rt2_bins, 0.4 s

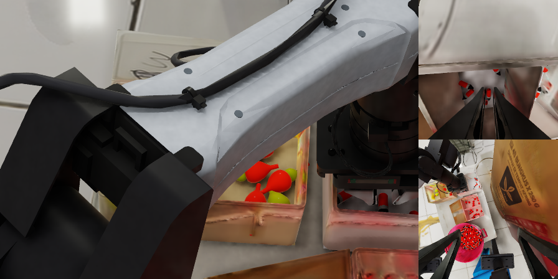R 279 -181 306, 45 -2 -89, -1 -100 1, 98. L 482 -35 22, 13 -11 -99, 23 -96 14, 16. Camera 0 -3 703, 57 13 -81, 30 -95 6

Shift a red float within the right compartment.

0 128 128 128 128 128 128 0 128 128 128 128 128 128 214
